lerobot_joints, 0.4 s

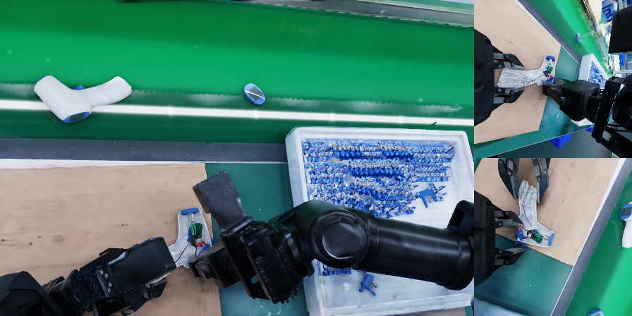R joints -40 -37 79 -113 -115 41 -75, 278 -53 21, 19 7 -98, 44 -90 2, 50. L joints 13 41 -35 -130 3 44 -30, 259 48 23, 23 -67 -70, -94 -34 1, 42. Camera 163 196 856, 30 -33 -89, -10 -94 32
{"right_j1.pos": -40.1, "right_j2.pos": -36.9, "right_j3.pos": 78.6, "right_j4.pos": -112.7, "right_j5.pos": -114.9, "right_j6.pos": 41.1, "right_j7.pos": -74.8, "right_grip.pos": 46, "left_j1.pos": 12.8, "left_j2.pos": 41.3, "left_j3.pos": -35.5, "left_j4.pos": -130.1, "left_j5.pos": 2.5, "left_j6.pos": 43.6, "left_j7.pos": -29.9, "left_grip.pos": 39}

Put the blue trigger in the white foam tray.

{"right_j1.pos": -40.3, "right_j2.pos": -36.8, "right_j3.pos": 78.6, "right_j4.pos": -112.5, "right_j5.pos": -114.6, "right_j6.pos": 41.2, "right_j7.pos": -74.5, "right_grip.pos": 47, "left_j1.pos": 12.8, "left_j2.pos": 41.3, "left_j3.pos": -35.5, "left_j4.pos": -130.1, "left_j5.pos": 2.5, "left_j6.pos": 43.6, "left_j7.pos": -29.9, "left_grip.pos": 0}
